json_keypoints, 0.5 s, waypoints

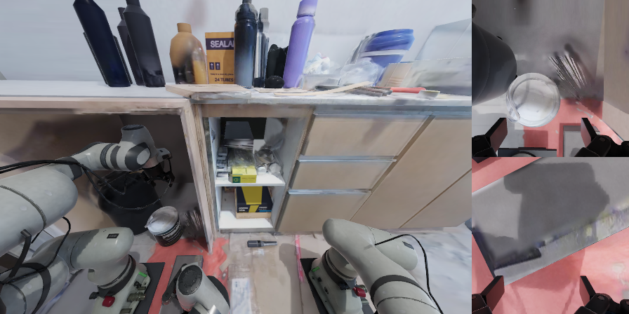R -72 164 91, 5 14 -99, 90 -44 -2, 88. L 305 369 429, 14 1 -99, 1 -100 -1, 88. Camera -223 -4 949, 84 -3 -54, -3 -100 2
{"right": {"points": [-78.4, 147.8, 210.2, -121.1, 188.2, 92.4, -23.9, 140.6, 90.6]}, "left": {"points": [288.5, 367.7, 547.5, 305.7, 314.8, 428.2, 304.8, 422.9, 429.1]}}

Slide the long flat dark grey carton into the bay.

{"right": {"points": [-121.0, 180.5, 210.5, -147.9, 231.9, 92.3, -74.1, 152.8, 90.6]}, "left": {"points": [288.7, 367.5, 547.7, 305.9, 314.8, 428.3, 304.9, 423.0, 429.4]}}
